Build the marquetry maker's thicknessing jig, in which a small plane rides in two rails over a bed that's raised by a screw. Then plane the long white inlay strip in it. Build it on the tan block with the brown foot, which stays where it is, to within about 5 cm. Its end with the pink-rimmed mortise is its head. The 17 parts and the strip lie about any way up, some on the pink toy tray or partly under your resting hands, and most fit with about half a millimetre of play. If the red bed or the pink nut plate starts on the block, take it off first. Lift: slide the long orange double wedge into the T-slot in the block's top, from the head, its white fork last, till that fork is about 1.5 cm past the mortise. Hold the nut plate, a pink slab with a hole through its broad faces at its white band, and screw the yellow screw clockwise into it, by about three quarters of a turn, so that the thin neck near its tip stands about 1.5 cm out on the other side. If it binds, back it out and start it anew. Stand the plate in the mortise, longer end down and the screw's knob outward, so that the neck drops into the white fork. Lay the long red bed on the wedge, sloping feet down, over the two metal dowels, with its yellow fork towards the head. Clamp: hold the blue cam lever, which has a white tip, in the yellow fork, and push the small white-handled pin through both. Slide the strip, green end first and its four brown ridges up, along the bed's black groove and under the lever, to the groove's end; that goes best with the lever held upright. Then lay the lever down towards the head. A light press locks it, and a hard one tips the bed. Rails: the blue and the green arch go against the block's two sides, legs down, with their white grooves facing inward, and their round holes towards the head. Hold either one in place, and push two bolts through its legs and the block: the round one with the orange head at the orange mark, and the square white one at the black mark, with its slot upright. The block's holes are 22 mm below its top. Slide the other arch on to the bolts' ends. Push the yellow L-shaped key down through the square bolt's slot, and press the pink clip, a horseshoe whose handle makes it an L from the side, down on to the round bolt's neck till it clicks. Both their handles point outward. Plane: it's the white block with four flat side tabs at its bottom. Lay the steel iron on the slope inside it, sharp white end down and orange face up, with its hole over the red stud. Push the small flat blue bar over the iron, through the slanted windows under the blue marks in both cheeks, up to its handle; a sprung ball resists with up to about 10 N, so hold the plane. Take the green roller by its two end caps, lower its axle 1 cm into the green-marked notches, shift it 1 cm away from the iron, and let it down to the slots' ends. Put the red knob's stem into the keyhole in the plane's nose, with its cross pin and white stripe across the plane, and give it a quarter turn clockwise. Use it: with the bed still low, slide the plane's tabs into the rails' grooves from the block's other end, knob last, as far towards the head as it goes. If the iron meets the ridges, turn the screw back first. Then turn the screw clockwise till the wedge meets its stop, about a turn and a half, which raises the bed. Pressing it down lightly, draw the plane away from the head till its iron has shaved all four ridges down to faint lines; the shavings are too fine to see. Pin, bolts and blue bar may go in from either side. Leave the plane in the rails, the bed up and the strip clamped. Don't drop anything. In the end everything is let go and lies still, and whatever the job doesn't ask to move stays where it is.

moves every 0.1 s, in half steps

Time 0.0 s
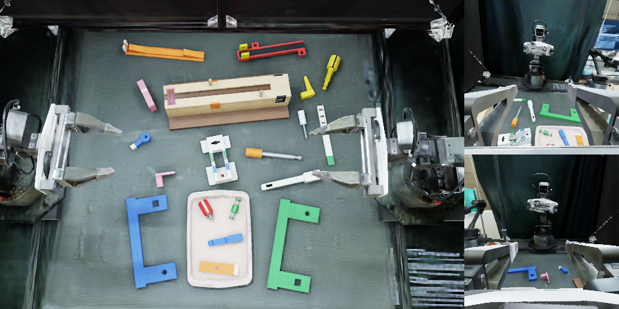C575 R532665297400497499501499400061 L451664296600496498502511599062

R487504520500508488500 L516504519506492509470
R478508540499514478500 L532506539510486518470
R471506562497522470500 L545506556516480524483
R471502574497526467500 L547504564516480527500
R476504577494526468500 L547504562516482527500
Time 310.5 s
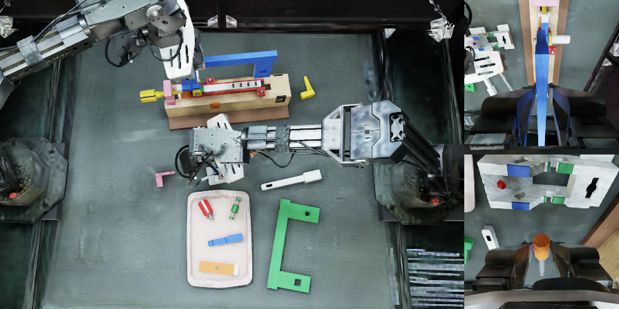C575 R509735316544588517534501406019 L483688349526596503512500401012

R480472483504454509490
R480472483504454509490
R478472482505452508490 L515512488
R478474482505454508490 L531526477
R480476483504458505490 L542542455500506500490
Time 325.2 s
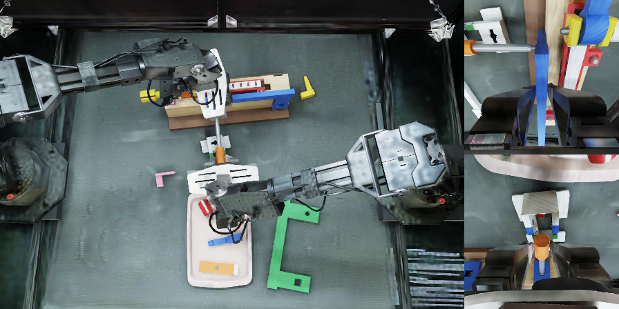C575 R492734311493584555599501512019 L497721343525597503512500401012

R500498512
R501498510
R501500510
R500500507
R501498506
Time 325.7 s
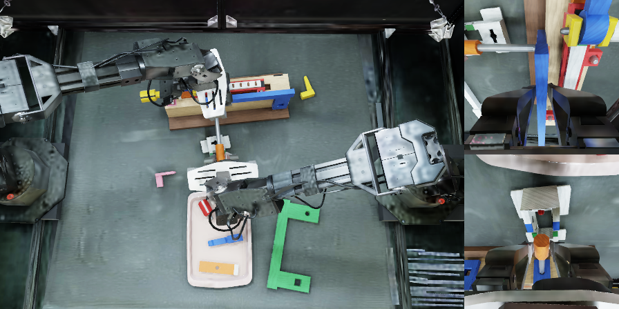C575 R492734312493583555599501512019 L497721343525597503512500401012

hold
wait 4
R500498504498502499490
R499496506498504499490
R499494516
R501494524497504501490
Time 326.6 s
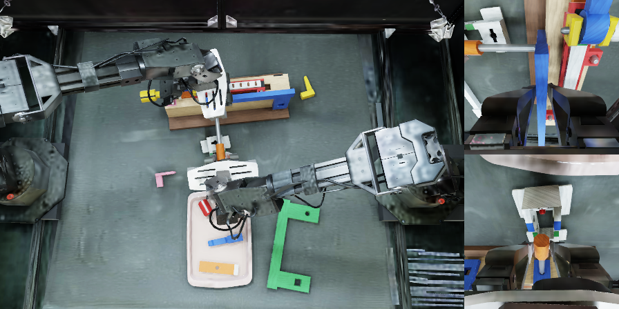C575 R492734313494584554599499512019 L497721343526597503513500401012

R500494526497502501490
R502496532500502500490
R498492534503504502490
R496492537505506503490
R495490535503506502490
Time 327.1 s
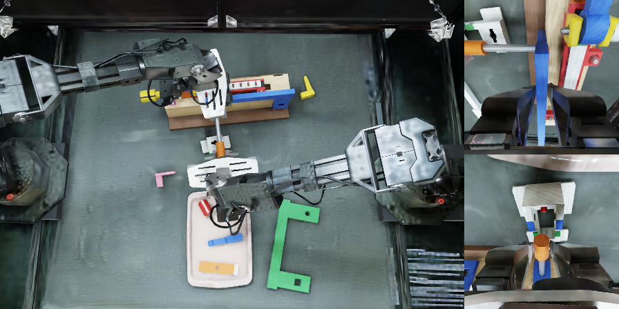C575 R492734314494585553599499513019 L497721343526597504512500401012

R494490541502508501490
R495490539501506503490
R497488538
R498490534502502501490
R499494521
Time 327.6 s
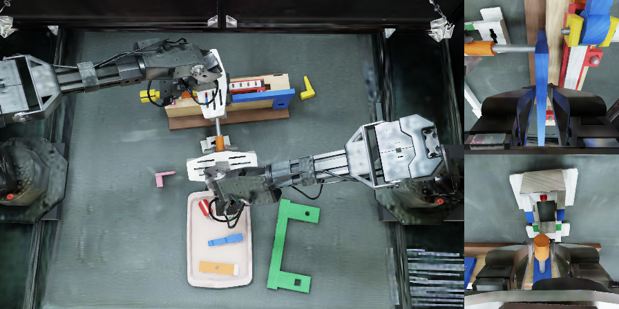C575 R492734317494585553599499512019 L497721343525597503513500401012

R499494506
R497494501
R497494501
R496494502
R496494502
R496494502
R496494502
R496494502
R496494502
R496494502
R497496501
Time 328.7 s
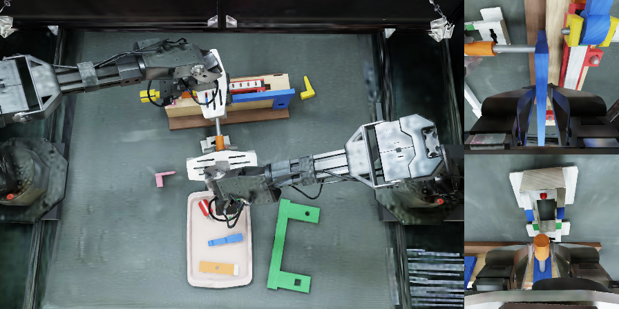C575 R492734318495584553599499512019 L497721343525597503513500401012

hold
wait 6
R498498503501502503490
R499498506
R499498513
R501496522
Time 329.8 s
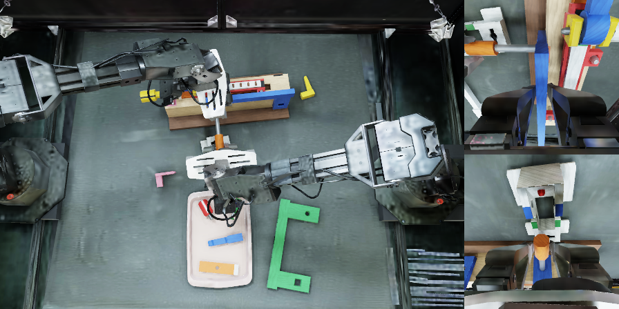C575 R491733319494584554599500511019 L497721343525597503513500401012

R502496523
R505500519501498498490
R504502517
R502502515503500499490
R501500517
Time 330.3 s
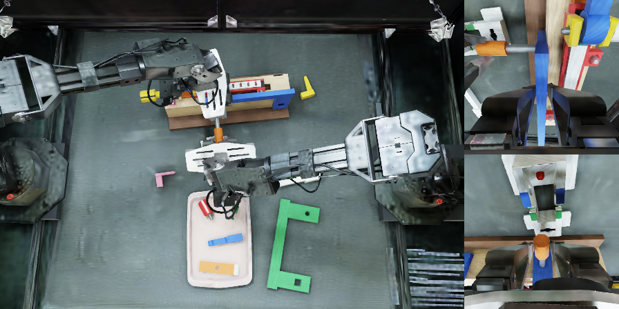C575 R491733322494584554599500510019 L497721343526597503513500401012

R501500517499502497490
R501500514498500499490
R503502511497498498490
R502502508
R504502505500496500490
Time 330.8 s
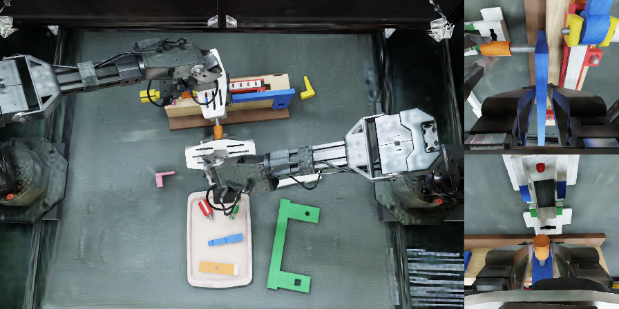C575 R490733324494584554599500511019 L497721343526597503513500401012

R502502497
R502502492
R502502489
R502500489
R502500489
R502500489
R502500489
R502500489
R502500489
R501502491
R502502492
R501500491
R502500492
R502500492
R500500493
R501502491
R500500493
R500500493
R500500493
R500500500498502499490
R499502506500504500490
R501500514
R502498520498502499490
R501500524498500499490
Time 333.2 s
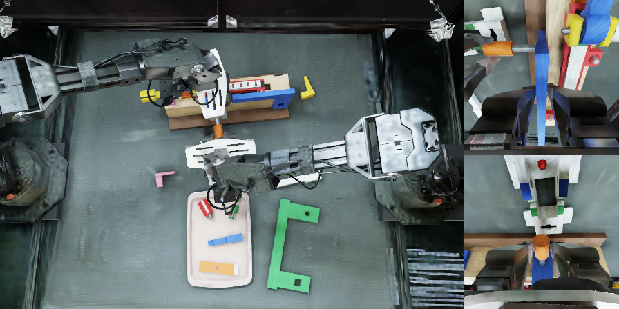C575 R491733324494584554599500512019 L497721343526597503513500401012

R500500526
R500500531502502501490
R499500532
R499500532503504499490
R498500529501504498490
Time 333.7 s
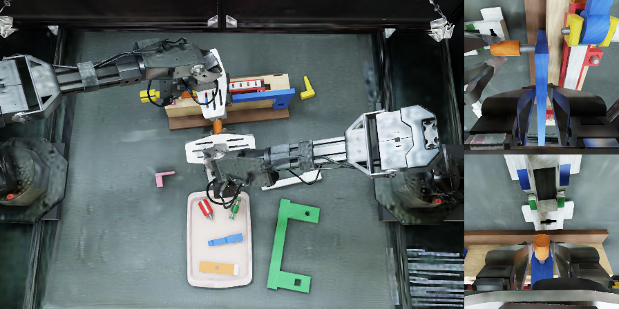C575 R490733327493584554599501512019 L497721343526597503513500401012

R500498523
R501500524498502499490
R501500522501500498490
R501502517
R501502514
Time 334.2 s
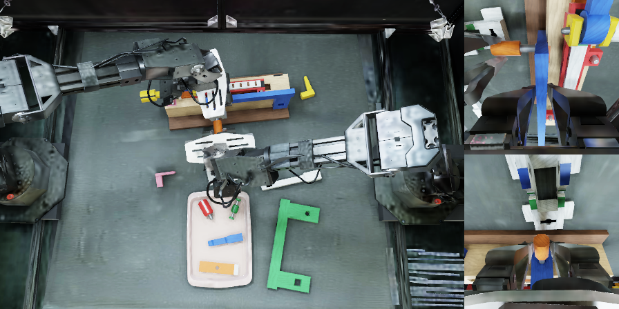C575 R490733327494585553599500512019 L497721343526597503513500401012

R498502511
R498502511
R498502511
R498502511
R498502511
R498502511
R498500511
R500502507
R500502504
R500502504
R500502504
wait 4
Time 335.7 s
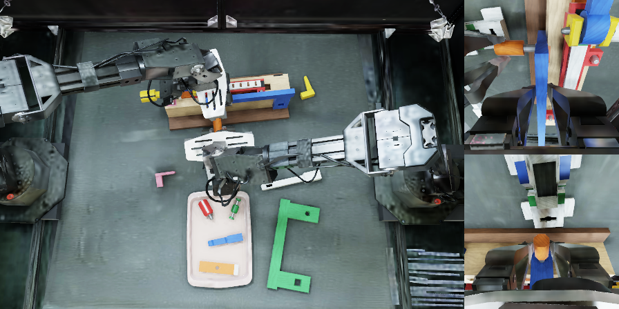C575 R490733328494584554599500511019 L497721343526597503513500401012

hold
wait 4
R502500501
R501500506500504500490
R502500513
R504498521498502499490
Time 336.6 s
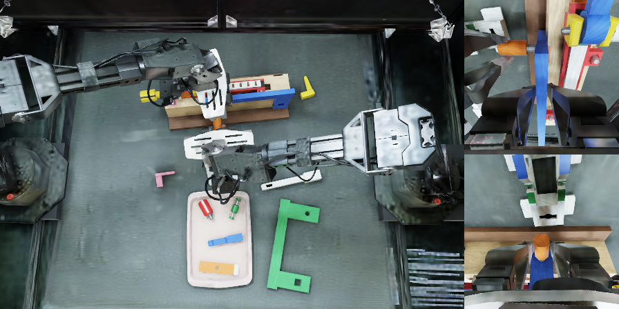C575 R490733330494584554599499511019 L497721343526597503513500401012

R502498523500500500490
R502500523
R502500520
R502500520502502501490
R502500520
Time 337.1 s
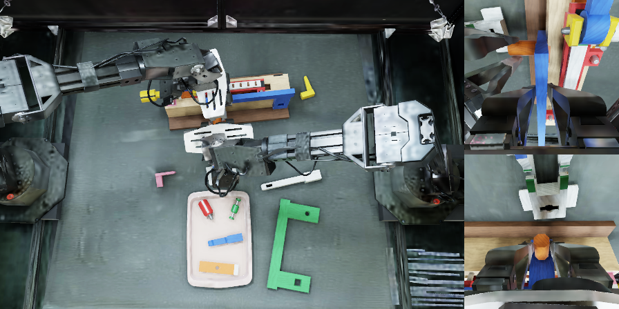C575 R489733333494584554599500511019 L497721343526597503512500401012

R501500522500504500490
R502498515
R503500514498502499490
R502500515
R504500517500500500490
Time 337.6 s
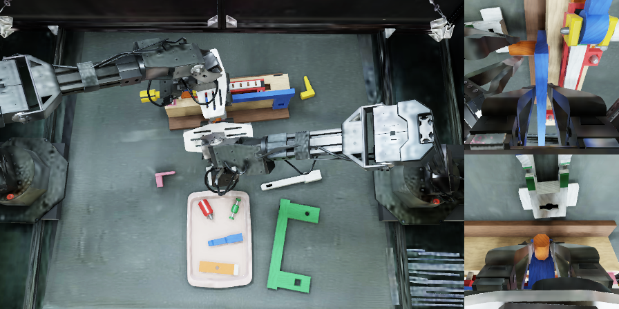C575 R489733334494584554599499511019 L497721343526597504512500401012

R505500515
R502502515503502502490
R502500513
R501500510500502500490
R502500504
R503502499500498500490
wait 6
R502500501500500500515
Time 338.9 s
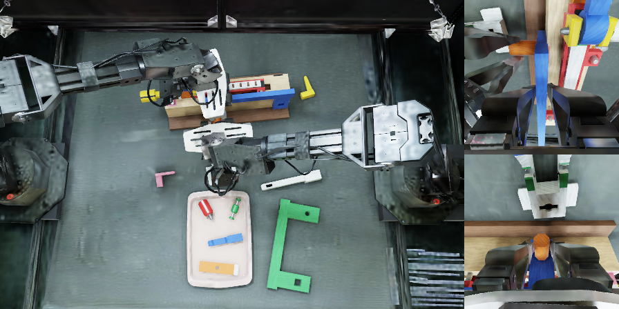C575 R489733334494584554599500511020 L497721343525597503512500401012

R502500501500500500515
R502498501500500500513
R502500497
R503500495
R503500495
R503500495
R504480482
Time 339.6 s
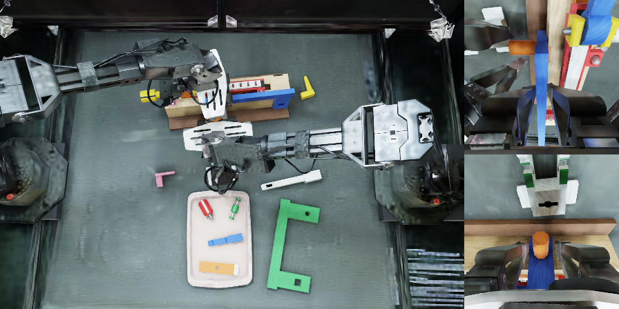C575 R489733334494584554599500511033 L497721343526597503513500401012

R507462469
R512442458497502501505
R513428449497500505505
R525428452494502510500
R538438458492504509500
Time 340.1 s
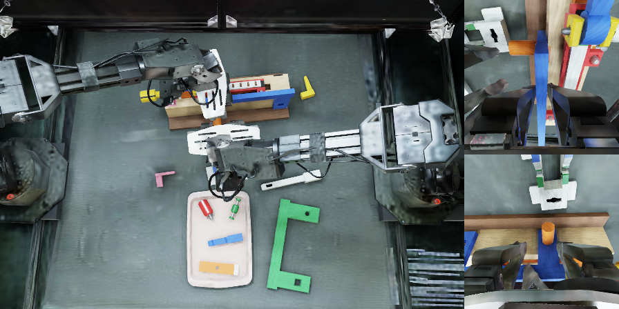C575 R493723329494585552600501509037 L497721343525597503513500401012

R545444465489508510500
R549452467489508510500
R549456467489508510500
R549462467489508510500
R541472469490506508500
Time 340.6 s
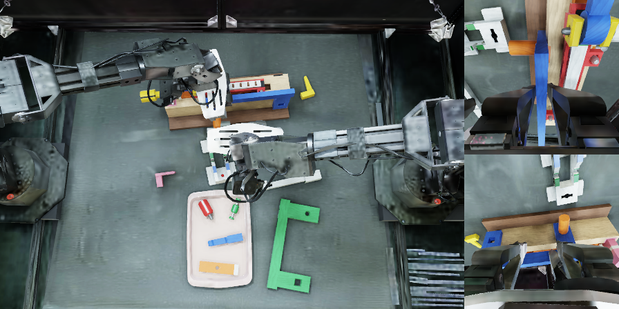C575 R503713325491588547600508503037 L497721343525597503513500401012

R534478472491506506500
R526484476492506505500
R525486475492504505500
R525488478493504503500
R525490478494504506500
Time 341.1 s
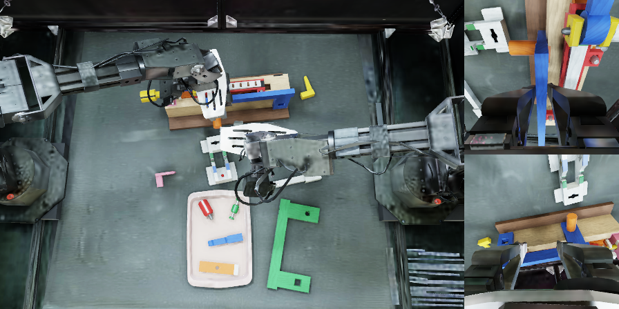C575 R509710322490589544599512498037 L497721343525597503513500401012

R525492478492504505500
R524492477492504505500
R523492479492506505500
R524494480493506503500
R524494480493504503500
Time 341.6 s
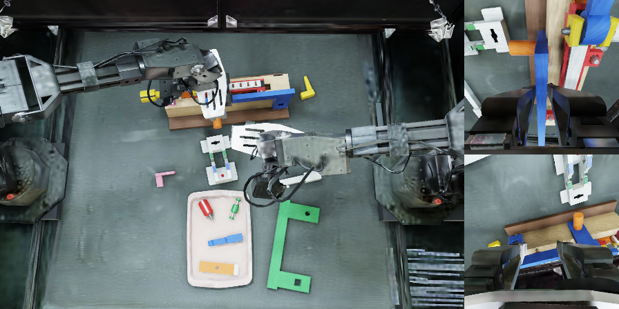C575 R514708321489591541599515494037 L497721343525597503513500401012

R524496480492504505500
R525498478492506505500
R524498480491508504500
R524500480492506502500
R524500480491506504500
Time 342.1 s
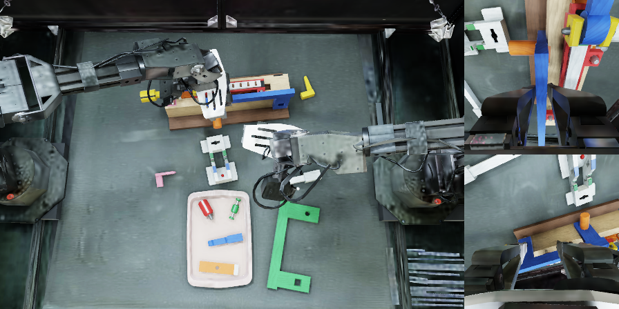C575 R519707319488592537598517489037 L497721343525597503513500401012

R526502481491508504500
R525502482491508504500
R525504482491508504500
R524506484491510504500
R526508485491510504500
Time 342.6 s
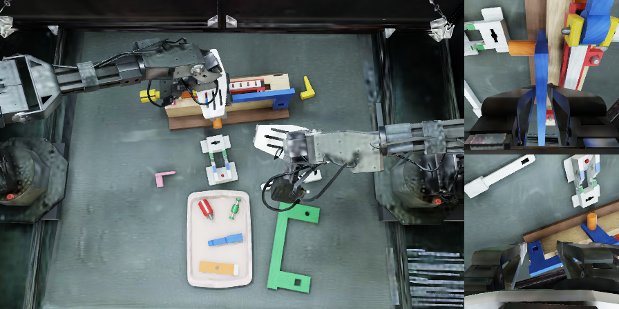C575 R525707316487594533597520483037 L497721343526597503513500401012

R526508485491510504500
R527508486488512504500
R526510485488512504500
R526512485488514504500
R526514485488514504500
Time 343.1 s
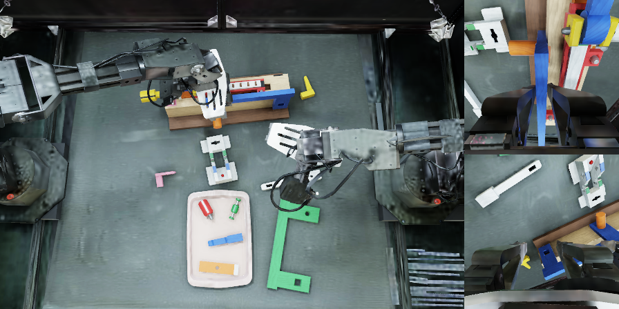C575 R530707314485595527594522474037 L497721343526597503513500401012

R527516484486514503500
R526516485486516503500
R525518482483518504500
R525520482483518504500
R528524482483522504500
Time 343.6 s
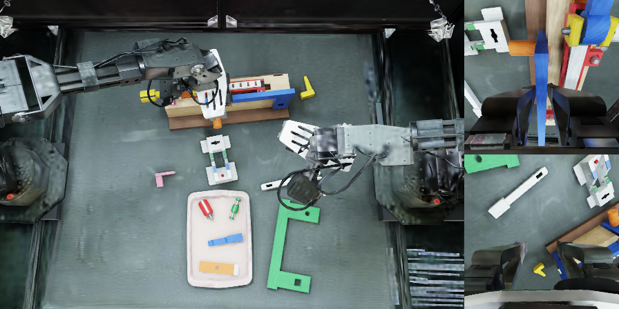C575 R536710312484597520589523462037 L497721343526597503513500401012

R526526481482524506500
R526530481480526506500
R526534481477528507500
R524538480474534508500
R524542477472538507500
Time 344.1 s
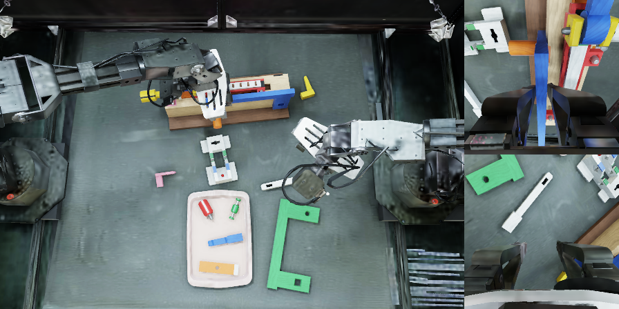C575 R541716309480598509578521441037 L497721343526597503513500401012

R521544478472540507500
R520546479472542507500
R519546481474542508500
R516544482474542508500
R518544483477542507500
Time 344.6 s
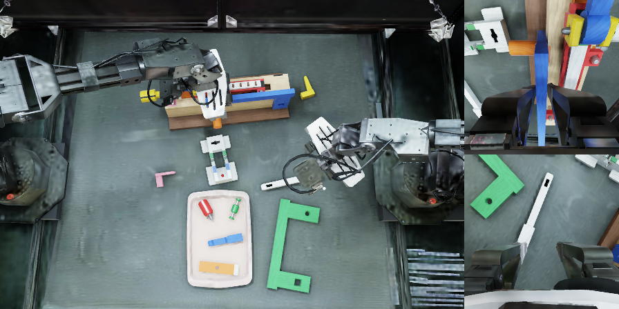C575 R545724307474597499555514418037 L497721343526597503513500401012

R519544484478542505500
R513530487483530504500
R512526488485526502500
R514526490487524502500
R515528491488524500500
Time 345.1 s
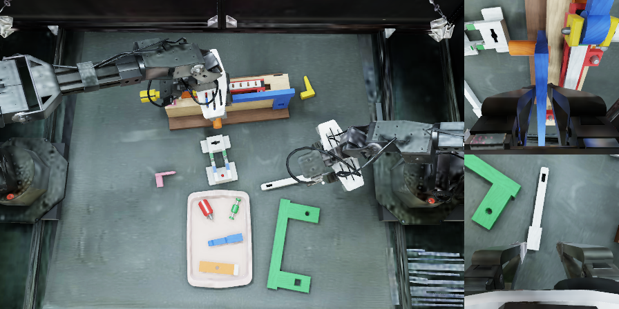C575 R548730305469595495536507407037 L497721343526597503513500401012

R512522491490518501500
R512520491491516499500
R512520491491518499500
R512520491491518499500
R512520491491516499500
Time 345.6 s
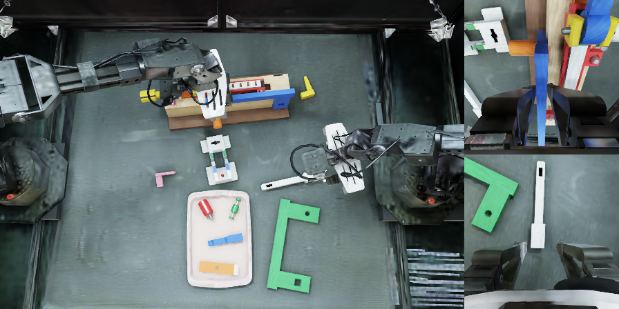C575 R550732304466594495526504403037 L497721343526597503513500401012

R510516492491512499500
R506512494494508499500
R505510496497506498500
R505508496
R504508493
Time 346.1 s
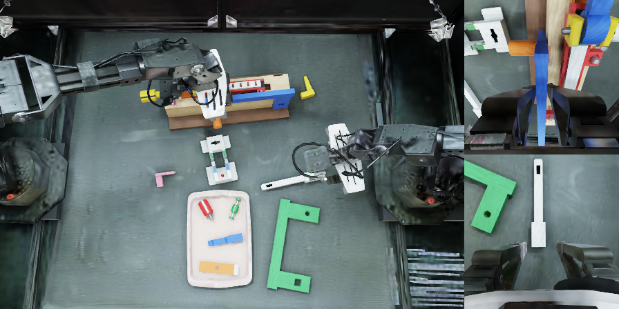C575 R551733304465594495522503403037 L497721343526597503513500401012

R504508493496502495500
R504510493
R504508493
R504508493
R504508493
R502508492
R502508492
R503508495
R503508495
R503508495
R503508495
R503508495
R503508495
R503508495
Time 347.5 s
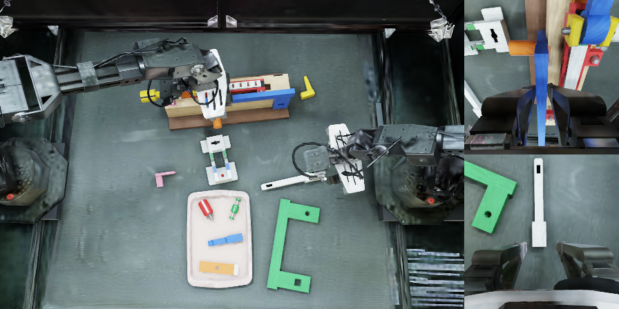C575 R551733304466594494521502402037 L497721343526597503513500401012

R503508495
R500504496
R502502497
R501500498
hold
R497516498
